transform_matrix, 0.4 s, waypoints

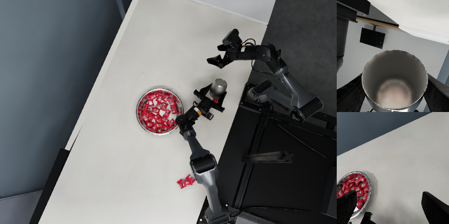R 253 -335 280, 75 7 -66, -25 -89 -38, 88. L 181 -240 115, -33 -94 -12, 92 -29 -25, 69. Camera 282 164 1463, 6 -16 -98, -93 -35 0
right matrix: 0.614 -0.250 0.749 0.253 -0.445 -0.893 0.068 -0.335 0.652 -0.375 -0.659 0.280; gripper: 0.088
left matrix: -0.197 0.925 -0.326 0.181 0.196 -0.289 -0.937 -0.240 -0.961 -0.248 -0.124 0.115; gripper: 0.069

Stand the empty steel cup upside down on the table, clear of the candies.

right matrix: 0.614 -0.250 0.749 0.253 -0.446 -0.893 0.067 -0.335 0.652 -0.375 -0.659 0.280
left matrix: -0.167 0.926 -0.337 0.184 0.156 -0.313 -0.937 -0.258 -0.973 -0.209 -0.092 0.119; gripper: 0.059
